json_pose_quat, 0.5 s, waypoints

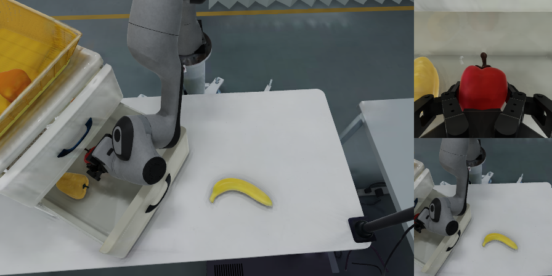R 542 -314 55, -43 -68 -60, -84 54 1, 56. Camera 931 7 862, -47 5 -88, 9 100 1
{"arm": {"position": [0.542, -0.314, 0.055], "rotation": [0.395, 0.432, -0.782, 0.214], "gripper": 0.056}}

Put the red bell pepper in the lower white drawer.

{"arm": {"position": [0.539, -0.324, 0.055], "rotation": [0.387, 0.434, -0.786, 0.210], "gripper": 0.074}}
